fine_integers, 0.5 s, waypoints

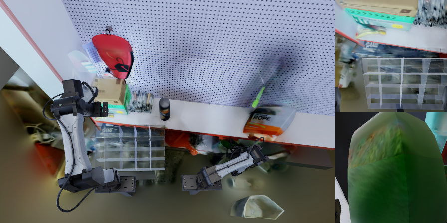R 277 -504 165, 98 13 -13, -12 -3 -99, 97. L 272 280 651, 49 2 -87, 2 -100 -1, 98. Camera -155 -42 1314, 53 -1 -85, -2 -100 0
27743,-50409,16543,-13753,11887,-10601,9661,27228,27981,65129,-30257,-255,-7883,9817

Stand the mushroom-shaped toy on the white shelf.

27637,-50878,16113,-13493,12490,-10612,3876,27221,27976,65131,-30260,-254,-7880,9820
